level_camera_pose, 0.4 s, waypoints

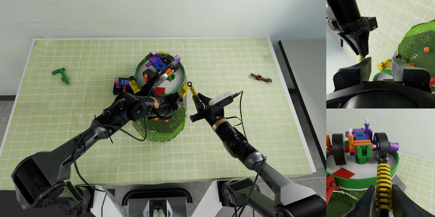R 153 656 341, -44 24 86, 88 -7 47, 16. L 63 623 285, 61 72 32, -67 69 -28, 32. Camera 868, 3 91 41, 100 -3 0
R538664335456524586588493547016 L516656321561572532433569472032

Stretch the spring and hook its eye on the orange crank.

R532664324449525582584498553000 L516656321561572533433569472032
